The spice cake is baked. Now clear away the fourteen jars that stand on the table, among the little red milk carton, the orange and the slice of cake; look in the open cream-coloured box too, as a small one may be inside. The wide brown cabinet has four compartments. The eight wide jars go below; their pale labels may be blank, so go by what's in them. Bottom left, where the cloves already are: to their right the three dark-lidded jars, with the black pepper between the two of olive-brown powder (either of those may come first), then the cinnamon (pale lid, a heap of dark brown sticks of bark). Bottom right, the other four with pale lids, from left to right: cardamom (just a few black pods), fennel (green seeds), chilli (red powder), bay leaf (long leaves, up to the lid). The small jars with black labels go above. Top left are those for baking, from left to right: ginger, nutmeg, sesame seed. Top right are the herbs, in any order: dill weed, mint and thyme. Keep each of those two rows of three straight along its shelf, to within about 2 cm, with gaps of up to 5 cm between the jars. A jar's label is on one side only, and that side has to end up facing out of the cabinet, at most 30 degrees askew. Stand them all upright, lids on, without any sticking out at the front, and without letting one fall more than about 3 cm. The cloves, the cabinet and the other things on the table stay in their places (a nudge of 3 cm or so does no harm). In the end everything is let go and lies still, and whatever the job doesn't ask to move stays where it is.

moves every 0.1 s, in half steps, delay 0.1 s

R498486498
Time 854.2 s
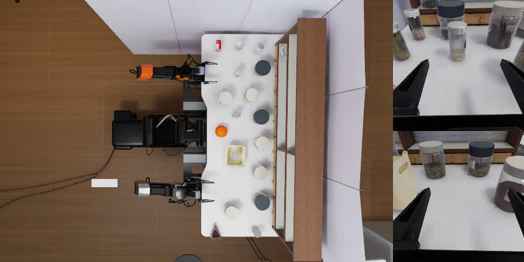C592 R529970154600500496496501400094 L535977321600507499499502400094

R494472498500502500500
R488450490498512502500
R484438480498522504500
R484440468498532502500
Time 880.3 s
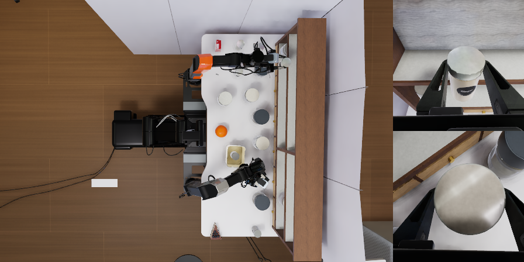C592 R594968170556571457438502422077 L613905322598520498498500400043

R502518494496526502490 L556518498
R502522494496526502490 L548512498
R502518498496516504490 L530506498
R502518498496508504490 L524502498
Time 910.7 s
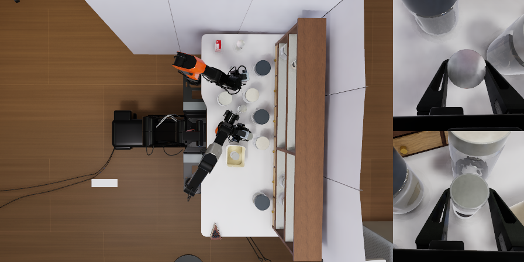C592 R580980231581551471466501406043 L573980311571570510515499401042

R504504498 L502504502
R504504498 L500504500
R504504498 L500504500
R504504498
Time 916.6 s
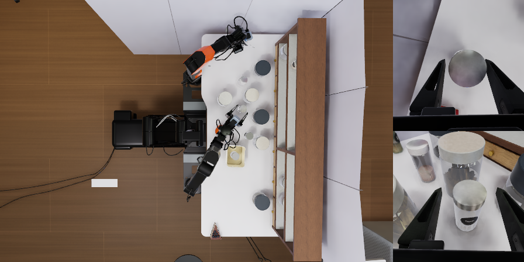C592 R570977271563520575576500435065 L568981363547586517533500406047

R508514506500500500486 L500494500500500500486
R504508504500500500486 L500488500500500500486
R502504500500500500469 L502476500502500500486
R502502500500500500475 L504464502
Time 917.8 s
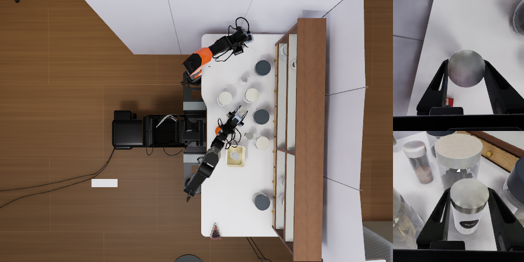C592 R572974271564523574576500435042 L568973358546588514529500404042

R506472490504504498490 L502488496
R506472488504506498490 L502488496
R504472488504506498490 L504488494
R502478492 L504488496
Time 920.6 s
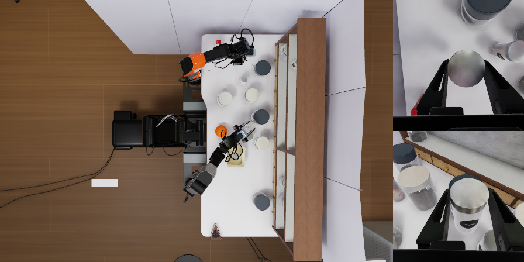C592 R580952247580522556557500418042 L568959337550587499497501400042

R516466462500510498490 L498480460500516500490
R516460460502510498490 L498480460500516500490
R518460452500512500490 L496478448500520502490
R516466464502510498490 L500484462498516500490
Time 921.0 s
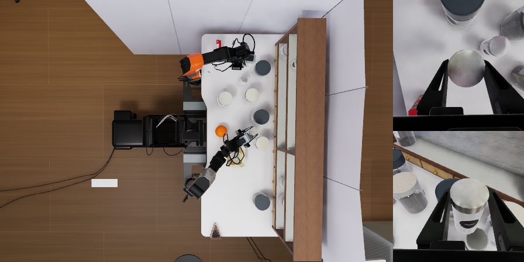C592 R583947239583523550552499414042 L568955329550587494486501401042

R516460462504510498490 L500486460498516500490
R518462452502512500490 L498486448500520502490
R524452440500516498490 L498482434500526502490
R524446438502516498490 L498484434500526502490
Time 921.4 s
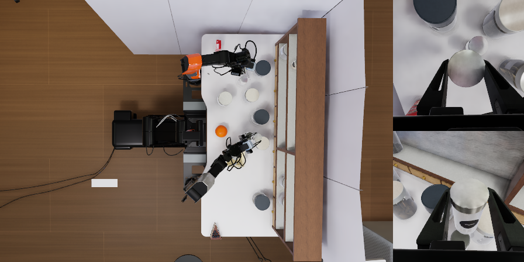C592 R587940229588522542543499410042 L567951318549586486471501404042

R524448438502514498490 L498486432500526502490
R524450438502514498490 L498488432500526502490
R522452440500514498490 L498490432500524502490
R522452442500514498490 L498492432500524502490
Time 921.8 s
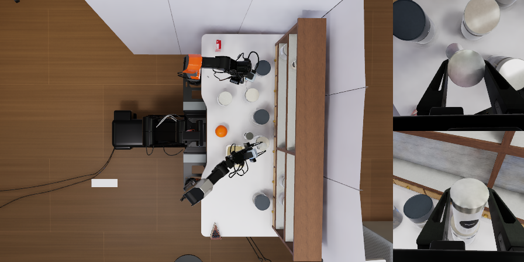C592 R592932219592522534534500406042 L567948306546586478457501410042

R522452442500514498490 L496496432500524502490
R522452440500514500490 L496498432500522502490
R520454442500514500490 L494502432502522504490
R520454442500514498490 L494504430502524502490
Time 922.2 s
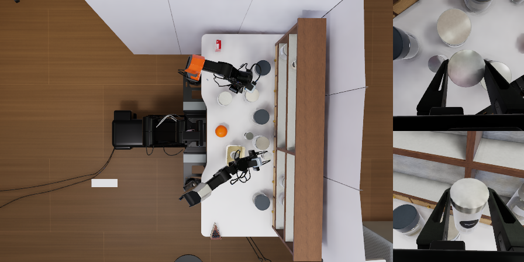C592 R596924207595522524525500403042 L566946293542586471443500418042

R520456442500514498490 L494514432500524502490
R522458440500514500490 L496522434500522502490
R524460442500514500490 L494534440500520502490
R526462442500514500490 L490544444502520504490
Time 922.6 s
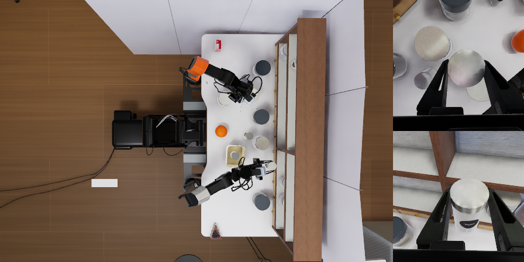C592 R600913194597520513513501401042 L565949279538585464430501429042

R528468444498514500490 L482554450502520504490
R532470444498514500490 L478556454502520504490
R538474446498512502490 L472558462502518504490
R542478448498512502490 L472556466502516502490
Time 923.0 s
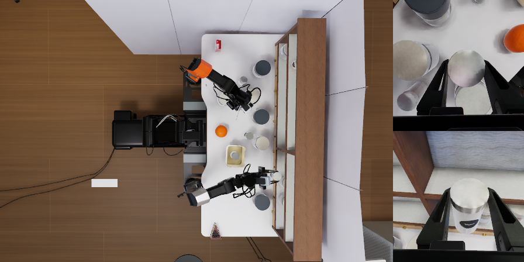C592 R605906183598520504504501400042 L562959269531587461422500438042

R552492462498508502490 L470554468500516502490
R558506478498504502490 L470554472500514502490
R564522492 L474550478502512502490
R566530500 L476546480502510502490
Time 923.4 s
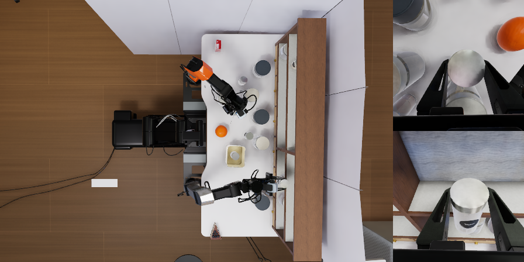C592 R613903177598518499499501400042 L557969263527587458416500445042

R560530502 L480538484500508500490
R554526502 L482534488500508500490
R536520502 L488520494
R530520502 L492520494
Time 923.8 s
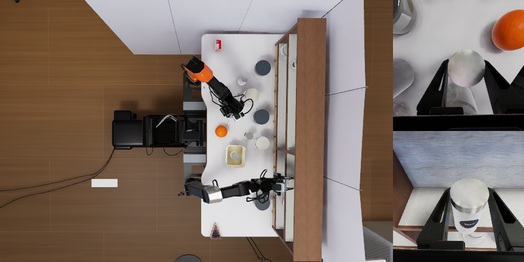C592 R622906177598520499498500400042 L554975261526586457414500449042

R528516502 L492520494502504502490
R522512502 L492516496
R520514504 L496518498
R520514504 L498518498
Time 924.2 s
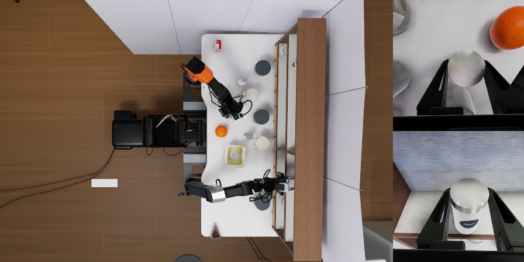C592 R625906177598519499498501400042 L554976260525586456413500450042

R518512502 L496518500
R518516502 L496518500
R516518502 L498520500
R512514502 L498514500
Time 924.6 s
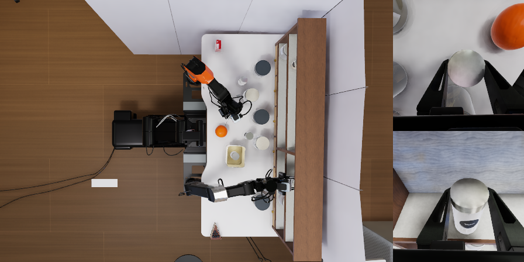C592 R628908177598520499498500400042 L553979260525586456413500451042

R508514502 L498512502
R508514502 L498512500
R506512502 L500510500
R504510502 L498508500
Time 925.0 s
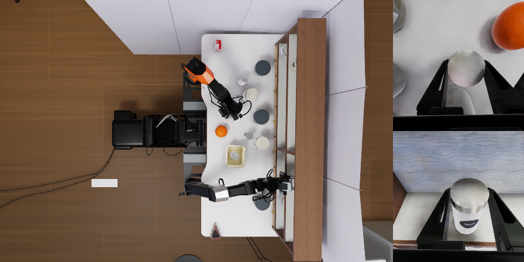C592 R629910177598520498498500400042 L553980260525587456413500451042

R504506502 L498506500
R502504502 L498506500
R502504502 L498506500
R502506502 L498506500
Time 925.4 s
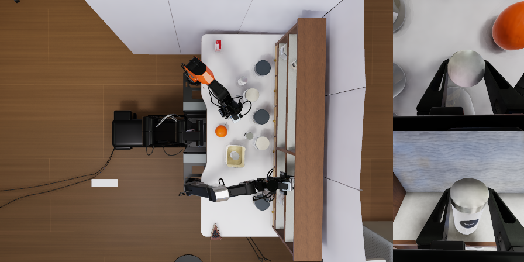C592 R629910177598520499499500400042 L553981260525587457413500451042

R502504502 L500504500
hold
hold
hold
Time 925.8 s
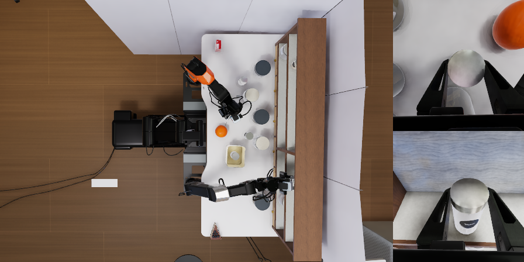C592 R629910177598520499499500400042 L553981260524587457413500451042

hold
R500500500500500502514 L500500500500500498524
R500500500500500500514 L500500500500500498524
R490498500500500500510 L496488504500500500516
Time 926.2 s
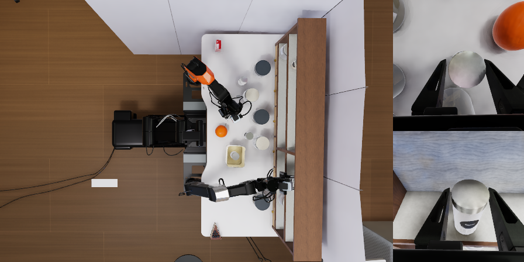C592 R629909177598520499499500400049 L554981259525587456413500451056

R478502500 L494480508
R458496502 L496466514498500500500
R442490502 L496458520496498498500
R436502510500490510500 L500456534490496494500
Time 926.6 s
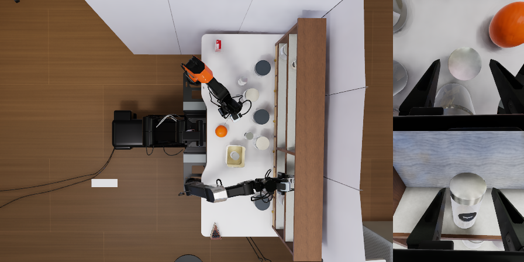C592 R625911176598522499499499400054 L553976261525586456413500451065

R436518522500480522500 L502460546486496492500
R448534528500476528500 L506466558486492492500
R460546530496474528500 L506476562486492492500
R470550532494472526505 L508480564484490490500
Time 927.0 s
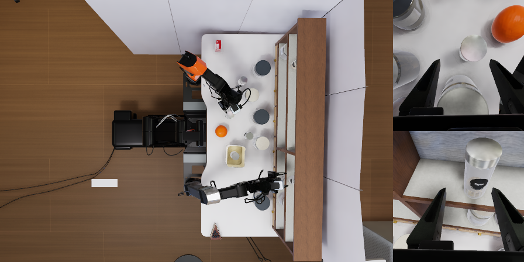C592 R615916181592536512513500401054 L554968269531580448414500449065

R474552532494470526505 L510482564484490490500
R478554532494470524511 L510488566484490490500
R484562528492470524509 L512494568484488490500
R488564528492468522513 L512500568484488490500
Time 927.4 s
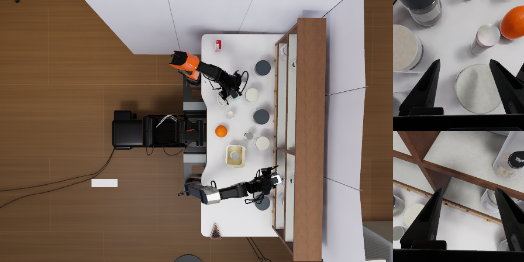C592 R609927190579553532539499408066 L556964283540569440416500445065

R490562528492466520509 L512502568484488488500
R492560528490466518512 L512508568484488490500
R494558528490466518509 L512512568482486490500
R496558528492466516513 L512518568482486490500
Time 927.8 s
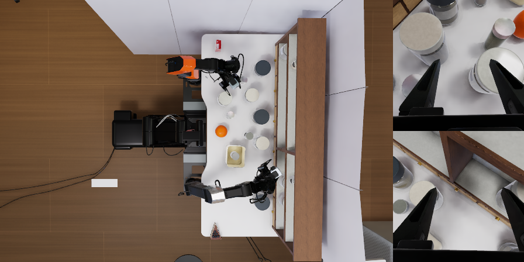C592 R606937196562563547562498422081 L558963295549557434419502441065

R498560530492464514509 L510526566484486490500
R496562530492464512507 L510532562484486492500
R492562532494464510500 L508534556484488494500
R486562534496464510500 L506532548484490496500
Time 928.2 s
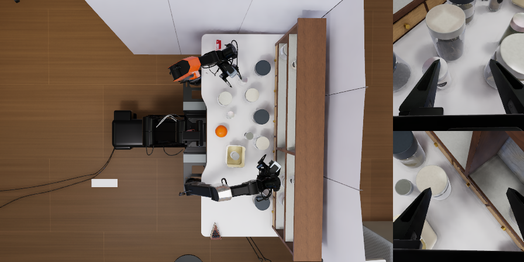C592 R604945201547568557579497439092 L560967305558545432423504437065

R482560536496464508500 L504530542486492496500
R480554532496468508500 L504526534488492496500
R478548532498472506500 L502524528488492498500
R486532520498484506500 L500516518492496500500
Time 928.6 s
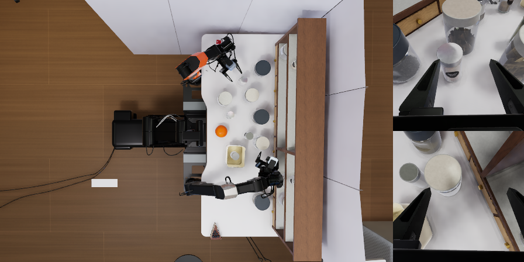C592 R601954207529570565592497461092 L561971314563536431426503433065

R486526518498486506500 L500516516494496500500
R484524518500484502500 L502514514494496498500
R488522516500488504500 L500512510494498500500
R486520512500490504500 L500510510494498500500
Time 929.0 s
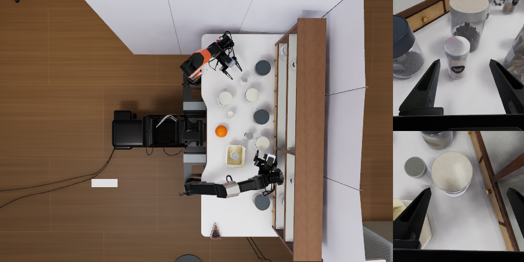C592 R599958210523571567595498469092 L562973316565533432427503432065

R488516514500490502500 L500510510494498500500
R488514512500490502500 L500510510
R488514512500490502500 L500510508494498500500
R490518512500490504500 L500510508494496500500
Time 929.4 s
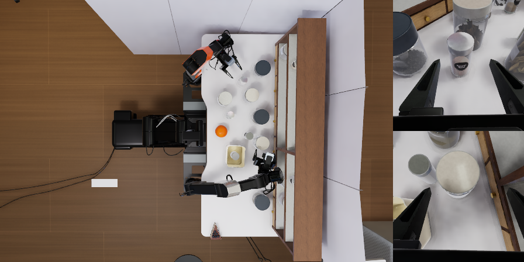C592 R597960211519570569597497476092 L562975318566530431427502431065

R492514510500492504500 L500508506
R492514510498494504500 L498506504496498500500
R492512510 L498506506
R492508508 L498508504
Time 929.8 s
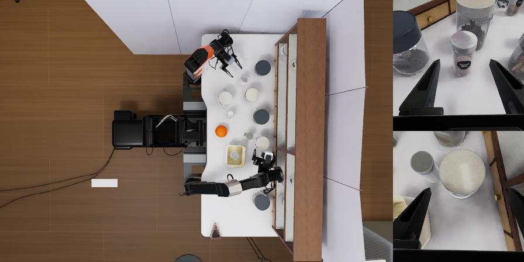C592 R596962212516570569598499480092 L562975320567528432428503430065

R494504504 L498504500
R496502504
R496504504
R496504504
R498502502
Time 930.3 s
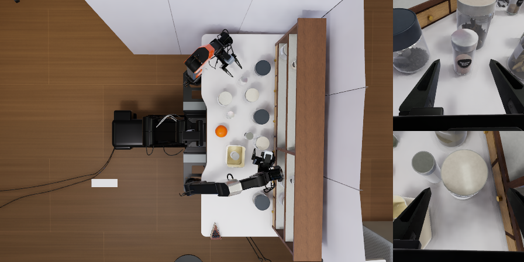C592 R596963213515571569598499480092 L562976320567528432428502430065

hold
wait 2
R500516512 L512512486
R502530524 L526524470
R500542534 L532530454504504494500
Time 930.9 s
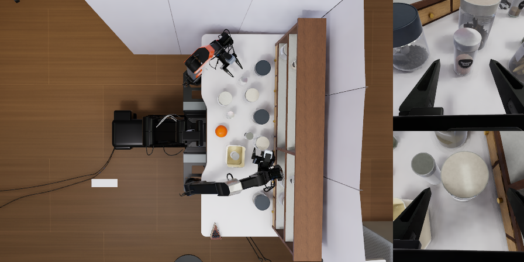C592 R596965216514570570598499480092 L565978318568528432430497429065

R500546536500498500500 L534534448506504494500
R500542532 L532534452504504496500
R502538526 L528532456
R504526518 L516522470
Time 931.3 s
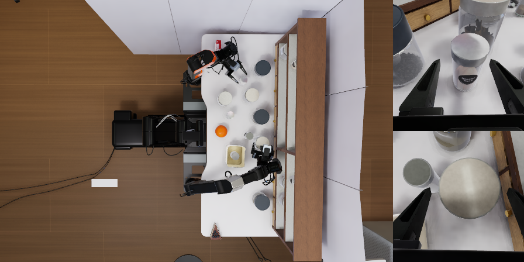C592 R597972222514570570598499481092 L572984310568527432430500429065

R502518510 L508512482
R502510504498500502494 L504504492502500498485
R502506500500500500494 L502502496502500500485
R502504500500500500474 L500500498500500500469
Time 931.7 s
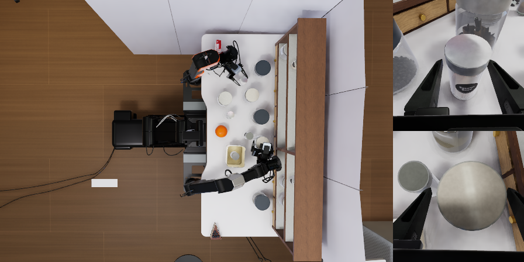C592 R597975223513570570598500482089 L573985308568527432429501429055

R502500500500500500476 L502498500500500498476
R502494498500500500487 L502490500500500498486
R500492498500502500489 L502484500500502498486
R502482500500502500489 L502470500500500500486
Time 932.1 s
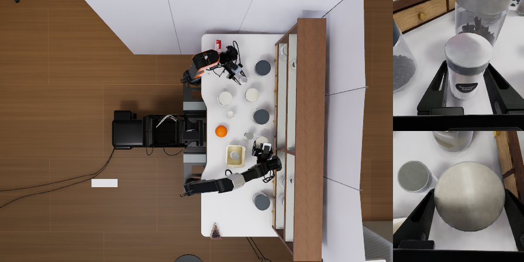C592 R596975223513570570598500482076 L572986308568528432429499429042

R502472500500500500489 L504456500
R504476500 L512452502504500494490
R506486500 L516460502502498494490
R504494498 L518466502
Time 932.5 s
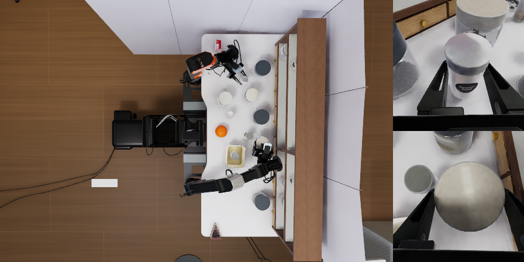C592 R596971223513571570598500481076 L574979308568528433430498428042

R504494498 L514472500
R504494498 L512476500
R504494498 L508482500
R504496498 L508482500502498498490
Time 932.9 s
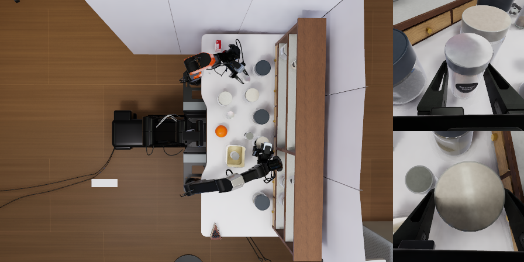C592 R596971223513571569598501482076 L576975308569528433430499428042

R504498498 L508482500
L510478500
L508480500
L506486500
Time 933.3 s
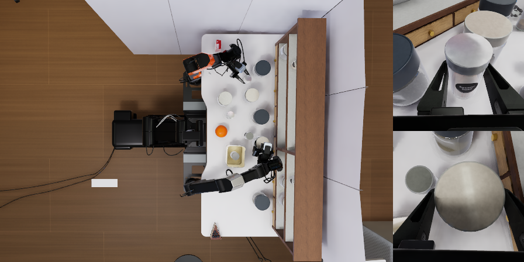C592 R596971223513571569598500482076 L577973309569528434431499428042

L504490498
L502494500
L502494500
L502494500
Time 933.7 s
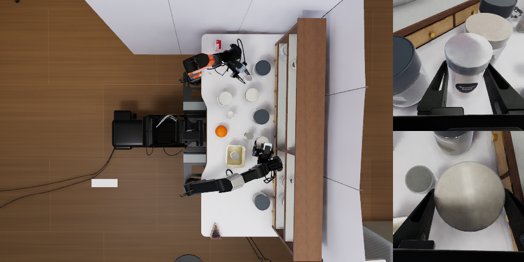C592 R596971223513571569598500482076 L577973308569528434431499428042

L502492500
L502494500
L500496500
hold
hold
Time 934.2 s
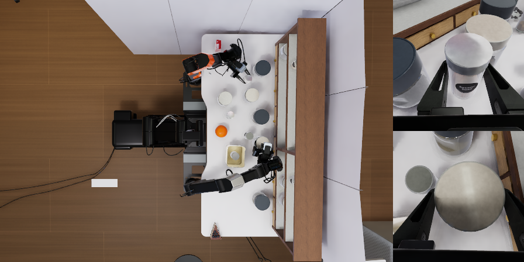C592 R596971223513571569598500482076 L577972308569528434431500428042

R500496492500506500490 L504494500500498498490
R502494482500512500490 L508490500
R500488458500524500490 L516478498502496498490
R504480436500536498490 L526466498500492500490
R500472426500542496490 L534452498500492498490
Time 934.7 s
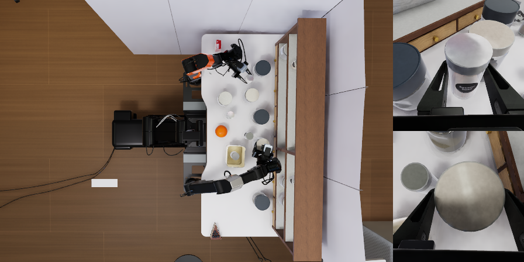C592 R597971219519571568596502471076 L580969309571528436433500426042

R496468426500542494490 L538446496502490498490
R490470428500540494490 L540442494502488498490
R490472428500540496490 L540438490500490498490
R488474430500540496490 L542440488500490498490
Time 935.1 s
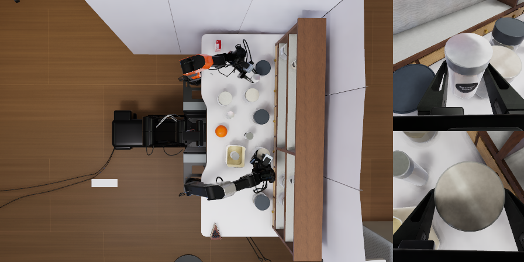C592 R597969205538572558583501445076 L587959308576528442439500420042

R486478432500542496490 L542442486502488498490
R482482432500542496490 L542444484502488498490
R480482434500540496490 L542444482500488500490
R478484436502540494490 L542444478500488500490
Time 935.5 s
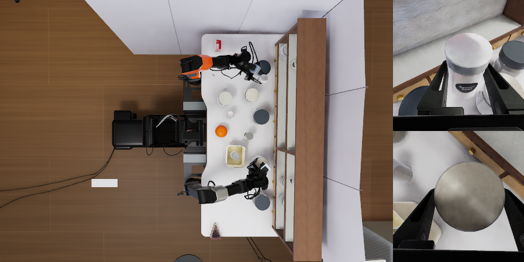C592 R595968192553572545564501423076 L595948306582527450447501415042

R476484436502542494490 L542448476500488500490
R472488436500542496490 L540446474500486500490
R472486438500540496490 L540446472500486500490
R470488440500540496490 L536446468500486498490
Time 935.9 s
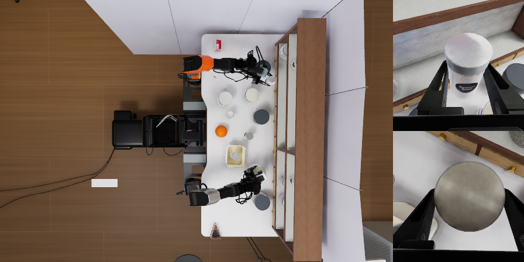C592 R591967180564572527539500408076 L603937302587528459457500410042

R470490440500542496490 L536446468500484498490
R468490442500540496490 L532446466500482500490
R468490442500540496490 L530444464500482500490
R468490440500542496490 L520446462500480500490
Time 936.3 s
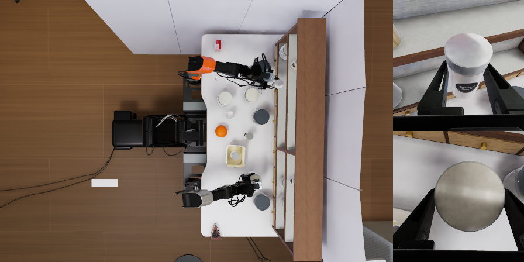C592 R585967167570571505507500400076 L610925296592528473472500404042

R466494442500540498490 L514450462500480498490
R466494442500540498490 L506456462500480498490
R466494442500542498490 L500458464500480500490
R468496442500542498490 L496464464500482500490
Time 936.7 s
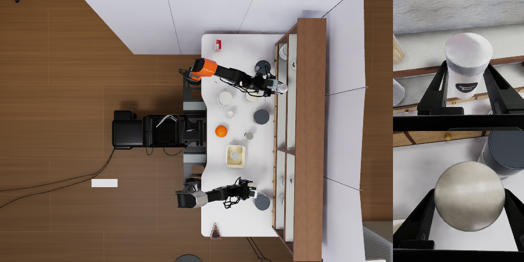C592 R579967157569571487482500402076 L612917291595528487486500401042

R470496442500540498490 L498468468500482498490
R472498442500540498490 L506480474500486500490
R476498440500542498490 L514488478500492500490
R480498440498542500490 L524500488
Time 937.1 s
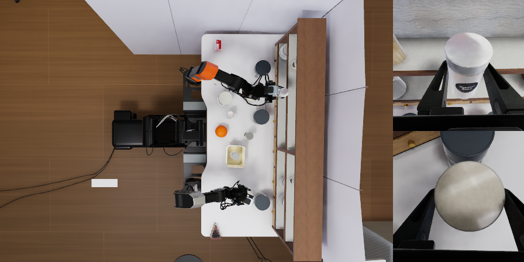C592 R574967146563571468455500411076 L611911286596527498497500400042

R486500438498542500490 L532506494500496500490
R496502438500542500490 L538510500
R500506438500542500490 L540512502
R508508438500542502490 L538512504
